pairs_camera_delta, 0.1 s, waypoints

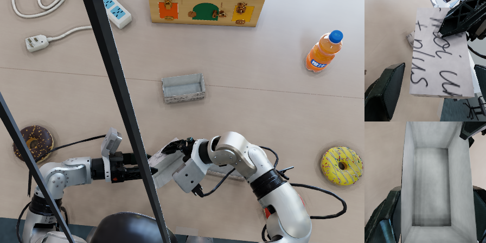R -22 88 836, -71 21 67, -57 -73 -37, 54. L -73 98 832, 97 -7 22, 23 27 -94, 73. Camera 917, 0 -29 -96

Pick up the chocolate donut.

R: position x=+0 y=+0 z=+0 rotation rx=+0.1 ry=+0.0 rz=+0.1 grip=-4 | L: position x=-50 y=-3 z=-10 rotation rx=+0.5 ry=-0.5 rz=-0.3 grip=+1
